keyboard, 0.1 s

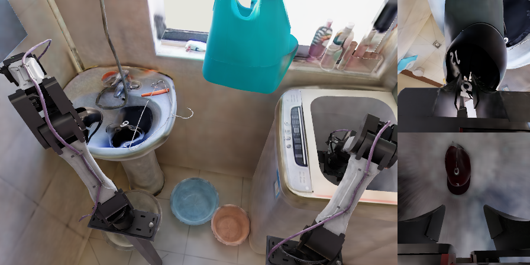R 539 983 493, 11 96 25, 98 -6 -20, 86. L -437 674 548, 4 98 19, 78 -15 61, 21. Camera 1288, 0 80 59, 100 0 0

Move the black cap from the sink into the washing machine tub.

R> r13 s2 L> d15 r5 w3 i2 e3 x21
